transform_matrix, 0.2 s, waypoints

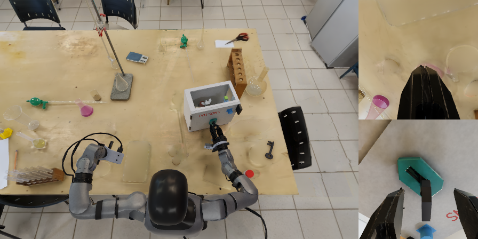R 388 -200 130, 97 24 0, -17 68 71, 53. L 241 314 152, 26 -2 -97, -92 31 -25, 0. Camera -12 -25 1024, 44 1 -90, 0 -100 -1
right matrix: -0.174 -0.170 0.970 0.388 0.689 0.683 0.243 -0.200 -0.704 0.710 -0.002 0.130; gripper: 0.053
left matrix: -0.308 -0.916 0.257 0.241 -0.949 0.313 -0.020 0.314 -0.062 -0.250 -0.966 0.152; gripper: 0.000

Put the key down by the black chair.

right matrix: -0.167 -0.173 0.971 0.389 0.681 0.692 0.240 -0.203 -0.713 0.701 0.003 0.131; gripper: 0.054
left matrix: -0.308 -0.916 0.258 0.241 -0.949 0.314 -0.020 0.314 -0.063 -0.251 -0.966 0.153
